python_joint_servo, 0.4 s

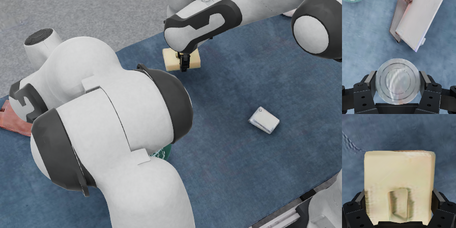R joints 6 29 5 -112 -4 141 81, 607 -133 70, 0 0 -100, -92 38 0, 68. L joints -10 23 8 -119 -11 126 122, 518 214 72, -26 -9 -96, -33 94 0, 49. Camera -75 298 1075, 45 -26 -86, -50 -87 0
right.servo_j([0.105, 0.506, 0.093, -1.954, -0.072, 2.456, 1.415])
right.gripper.move(0.068)
left.servo_j([-0.174, 0.408, 0.146, -2.078, -0.196, 2.206, 2.121])
left.gripper.move(0.049)

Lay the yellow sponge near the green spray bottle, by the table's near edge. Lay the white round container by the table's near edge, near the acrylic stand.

right.servo_j([0.104, 0.506, 0.094, -1.954, -0.071, 2.456, 1.413])
right.gripper.move(0.028)
left.servo_j([-0.180, 0.404, 0.149, -2.077, -0.194, 2.203, 2.117])
left.gripper.move(0.009)
